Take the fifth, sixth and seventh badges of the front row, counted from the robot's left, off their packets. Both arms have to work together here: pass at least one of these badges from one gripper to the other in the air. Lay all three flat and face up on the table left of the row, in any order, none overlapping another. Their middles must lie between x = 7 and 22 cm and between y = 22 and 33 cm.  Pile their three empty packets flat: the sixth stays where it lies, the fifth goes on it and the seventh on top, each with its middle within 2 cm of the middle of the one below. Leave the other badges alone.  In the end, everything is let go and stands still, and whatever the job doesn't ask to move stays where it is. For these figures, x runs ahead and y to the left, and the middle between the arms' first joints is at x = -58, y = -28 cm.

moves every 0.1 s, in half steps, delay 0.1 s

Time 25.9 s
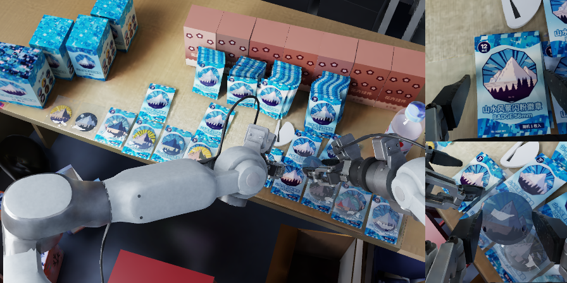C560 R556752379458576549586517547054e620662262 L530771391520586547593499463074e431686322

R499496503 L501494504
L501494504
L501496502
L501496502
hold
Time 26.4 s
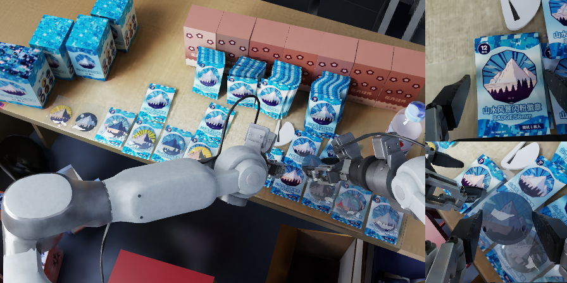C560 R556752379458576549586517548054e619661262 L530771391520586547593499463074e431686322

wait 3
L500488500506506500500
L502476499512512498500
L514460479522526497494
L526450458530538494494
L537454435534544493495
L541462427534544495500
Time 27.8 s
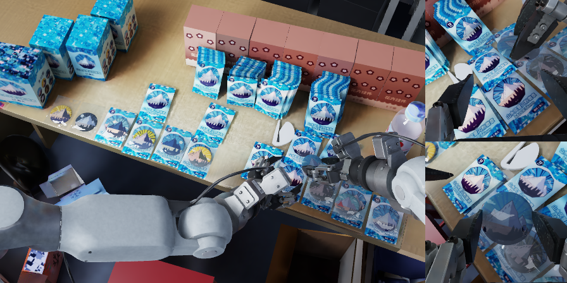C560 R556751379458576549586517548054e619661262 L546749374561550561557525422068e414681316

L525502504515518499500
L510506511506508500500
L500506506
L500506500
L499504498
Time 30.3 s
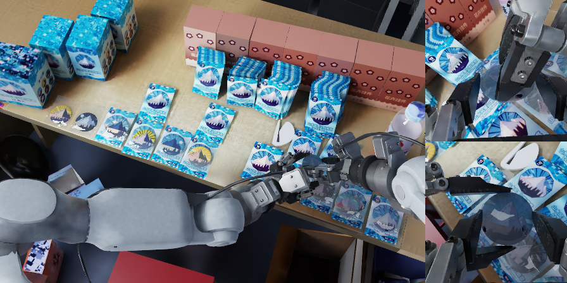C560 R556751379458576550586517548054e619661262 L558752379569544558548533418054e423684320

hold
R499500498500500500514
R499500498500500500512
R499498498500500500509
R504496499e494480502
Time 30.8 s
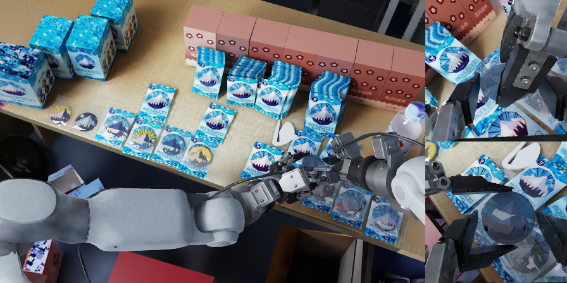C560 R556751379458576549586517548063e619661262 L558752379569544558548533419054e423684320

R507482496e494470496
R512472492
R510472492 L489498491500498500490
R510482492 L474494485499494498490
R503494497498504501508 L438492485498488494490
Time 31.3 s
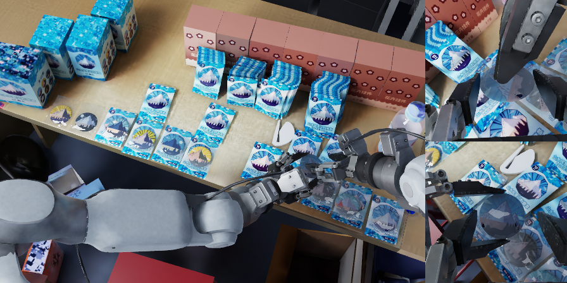C560 R558746378458576550586517547064e619656261 L556752379568543559549533420054e421684319

R502502506497510499508e485476507 L408494490497482492490
R497512516498520494506e477474518 L384502513497476492490
R496522520497526491500 L381510529497474491490e422524454
R482532508493528492500 L375512541497474491490e424528449
R475538502494532494500 L375510541497474491490
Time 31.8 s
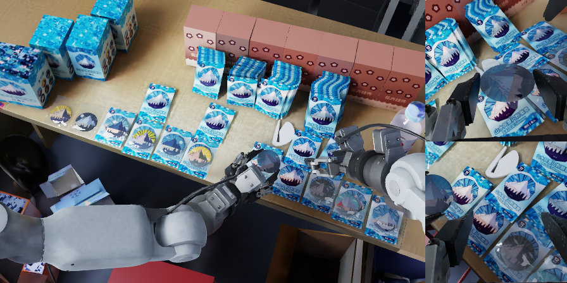C560 R559748382470578555594514531071e616653264 L530752383558540571566528431054e405686311

R466540494496532493500 L376506545499472490490
R468544492493532492500 L378508545499472490490
R468542492493532492500 L377512549497472492490
R469540495495534491500 L375512554497472492490e458514457
R471540495494534494500 L375510560499472492490e463518459
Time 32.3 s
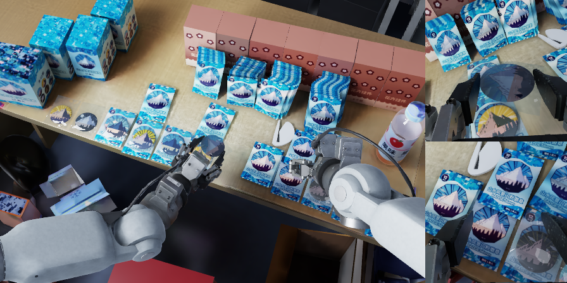C560 R554757383495582557600508498071e608655272 L498754395542537583583520449054e391688300

R469540495494532494500 L373512563499472490490
R477536499496532493500 L377514566499472490490
R478534499496530493500e464566537 L378514570499470492490
R485526501496520495500e485572524 L380516571499472492490
R485522501497514499500 L379514574499472492490
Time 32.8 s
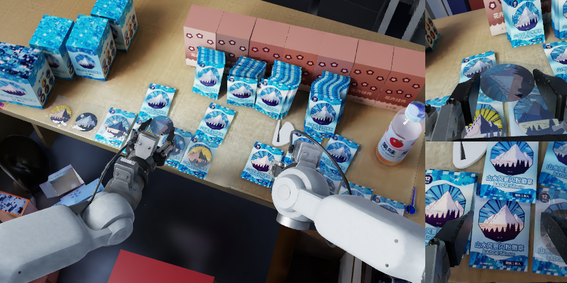C560 R549765382516584552595500470071e597663282 L468757411524536590595512471054e386691293

R492508503500508500500 L376516579499470492490e503524497
R494504502e506530500 L382514581499470492490e509530501
Re515536495 L388518581499472492490
R501506497 L387518584499472492490
L396522581499472492490
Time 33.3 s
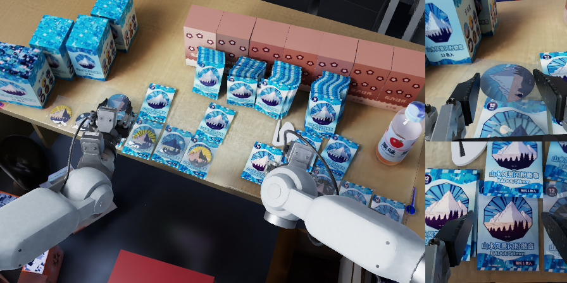C560 R547767382519584551594500466071e597672284 L439762430504536593600504495054e388695294

L406524578500474494490
Re508524497 L436522555501482496490
Re509528495 L455518536501488497490
R499504498 L480510517
L494504506
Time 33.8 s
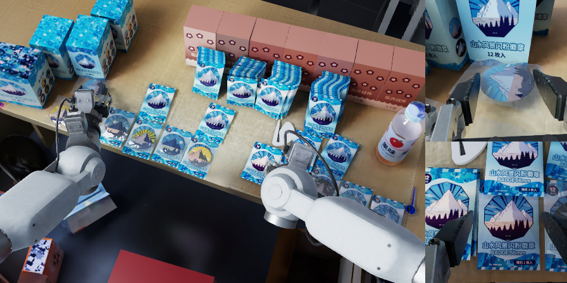C560 R547767382518584551594500466071e598674283 L423767444490536593599499511054e395700300

hold
hold
hold
hold
hold
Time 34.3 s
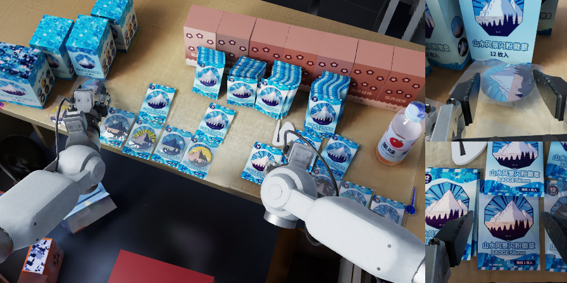C560 R547767382518584551594500466071e598675283 L422767444490536593599499511054e396701300

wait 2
R503506497 L500506500
R505512496500502500500 L501514502
R503518495 L501518502
R499518496 L500516500
R497516497 L497508499498500501514
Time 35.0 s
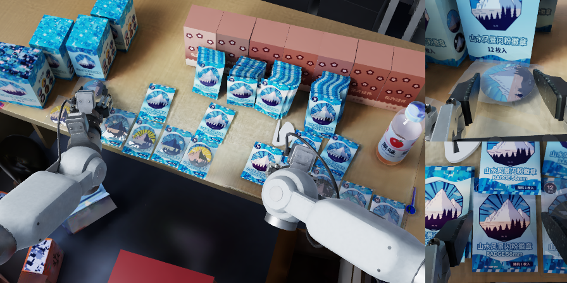C560 R549769382519584550594500465071e598677283 L423770445490536593599498511054e397702301

R496512499e500522500 L497504499498500501511
R496508499e500522500 L498500501500500500508
R497506499
hold
hold
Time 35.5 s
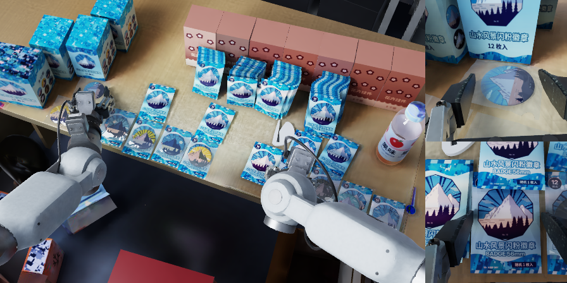C560 R548771382519584551594500465071e599680283 L422770444490537593599498511064e397702301

R498500501500500500479
R498500501500500500479
R498502501500500500484
R497502499500500500487
R497502499498500501487
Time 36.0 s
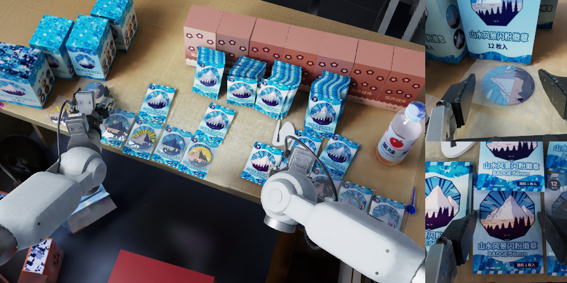C560 R548771382519584551593500464065e599680283 L422770444490537593599498511064e397702301

R497502499498500501487
hold
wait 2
R496500489 L501492497498502501500
R491498480 L501486496496504501500
R488496470 L503472489492508501500
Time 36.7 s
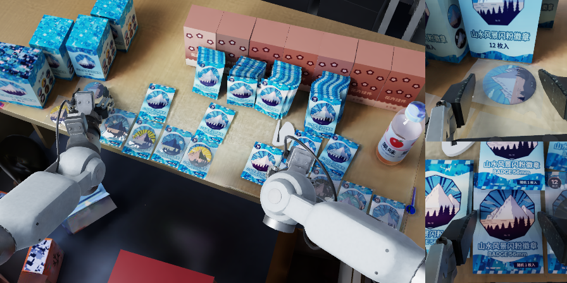C560 R548771381519584550593500464065e599680283 L422770444490538592599499511064e396701300

R488494464 L506462481487512500500
R492480475 L505450463485516499500
R494464489e510496492 L505448446480520498500
R484464522e488502508 L504450435478522499537
R468476542 L504450435479522501537
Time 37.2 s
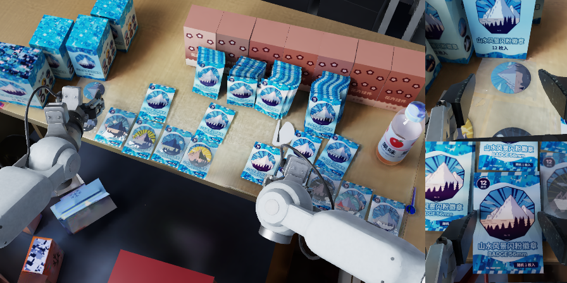C560 R545768375519585549594499465065e599679282 L420761435502551586600500498069e385691292

R449490563502502499490 L505460446483520499527
R444494580 L505464458487516500509
R454502566 L503476472492510501500
R478510547e451530518 L505480484496506499500
R496514525e477530508 L508492491
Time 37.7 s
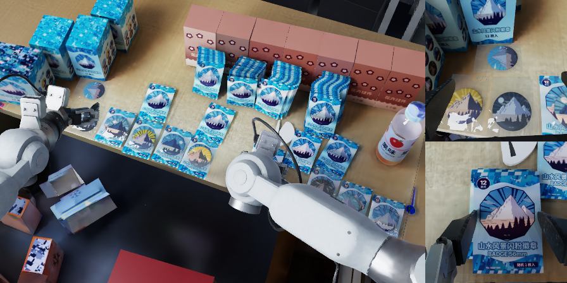C560 R532767389519584550594500465065e585681290 L420754423512563577599499485101e377684283

R501514508 L506494498
R504504505500504500514 L506496500
R502498506502502499511 L504496501
R503496503502500499508 L504496501
R503496503 L504498501
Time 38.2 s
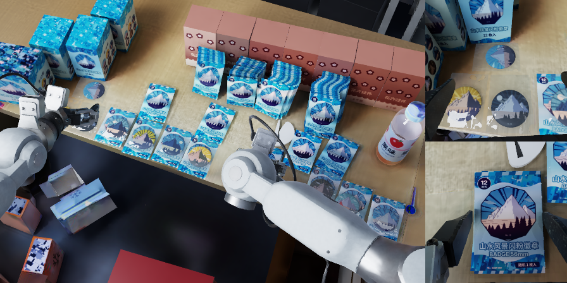C560 R531769391520585550593500463074e582685291 L420754423513563577599499484101e377683282

R503496503 L504498501
R503496503
R503496503
R503498501
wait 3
R500482500
R502468499500498500500
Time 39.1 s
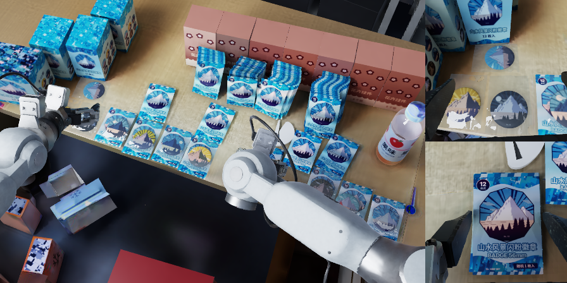C560 R532769391520584550593499464074e583684290 L420753423513563577599499484101e377683282

R512442479500494500527
R522426459500490500527
R519436462500490500520
R507458470500492500506e538486481
R500484481e518500490
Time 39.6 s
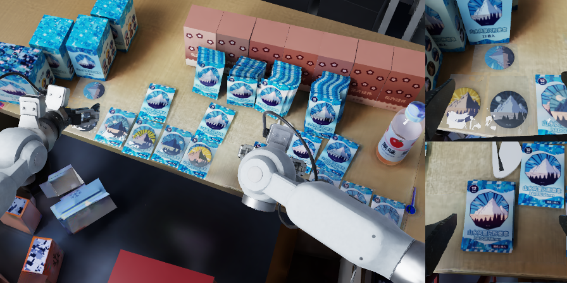C560 R536755385517584551595499469100e592677287 L420753423513563577599499484101e377683282

R497496492
R499504496
R499504498
R499504498
hold
hold
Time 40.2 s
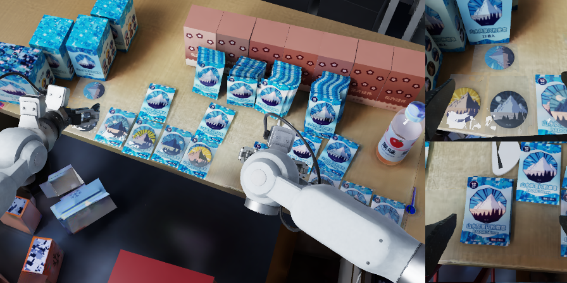C560 R536754384517584551595499470101e594677285 L420753423513563577599499484101e377683282

hold
hold
hold
hold
hold
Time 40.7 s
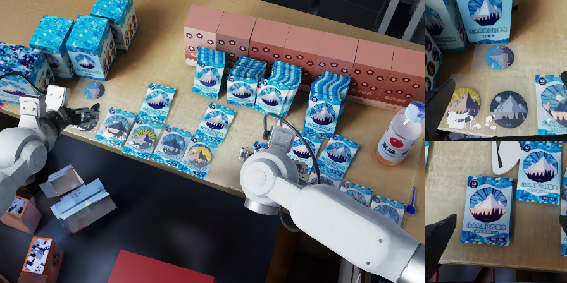C560 R536754384517584551595499470101e594677285 L420753423513563577599499484101e377683282

hold
hold
hold
hold
hold
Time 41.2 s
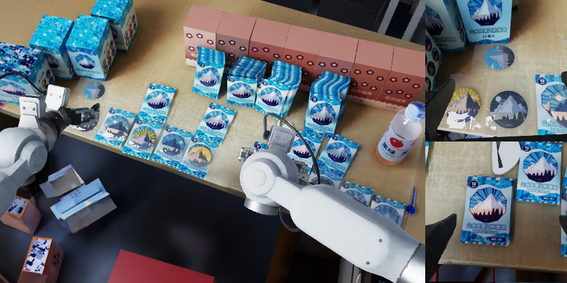C560 R536754384517584551595499470101e594677285 L420753423513563577599499484101e377683282

done
